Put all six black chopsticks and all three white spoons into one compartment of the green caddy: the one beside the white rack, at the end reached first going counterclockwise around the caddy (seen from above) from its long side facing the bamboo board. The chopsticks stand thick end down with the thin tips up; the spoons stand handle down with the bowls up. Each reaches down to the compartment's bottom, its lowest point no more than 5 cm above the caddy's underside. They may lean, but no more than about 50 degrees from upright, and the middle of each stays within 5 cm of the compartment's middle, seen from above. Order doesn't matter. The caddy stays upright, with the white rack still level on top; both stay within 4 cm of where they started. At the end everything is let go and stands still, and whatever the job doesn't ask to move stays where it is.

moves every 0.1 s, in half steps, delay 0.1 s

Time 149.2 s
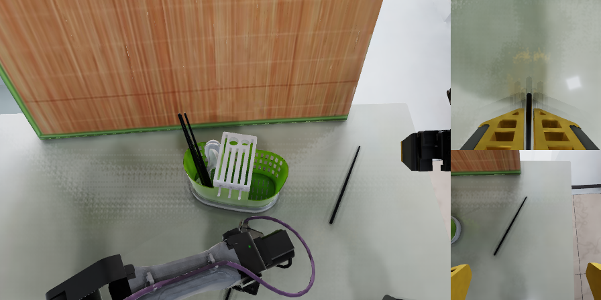C564 R590636319499587549600499504093 L503709273496600501592504461003

L521420513527556493497
L523414518529556492497
L526404526533552490497
L529396533537550489497
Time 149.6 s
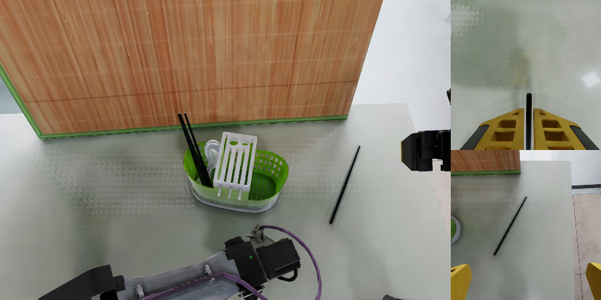C564 R590636319499587549600499504093 L505704272500600509580506440003

L529380542541546485497
L527368547545542483497
L526350556549532477497
L524338562552524474497
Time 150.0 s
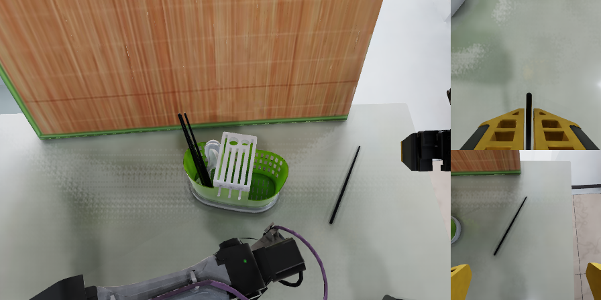C564 R590636319499587549600499504093 L509693277509597522567511427003

L516328567553514471497
L507364553543508478497
L502360556542502476497
L491352565542494471497
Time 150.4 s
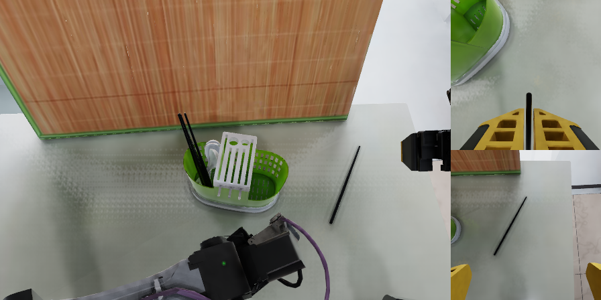C564 R590636319499587549600499504093 L511677283521590537562517424003

L494368557537494474497
L490346563542490467497
L482336566545486463497
L486360558539488468497
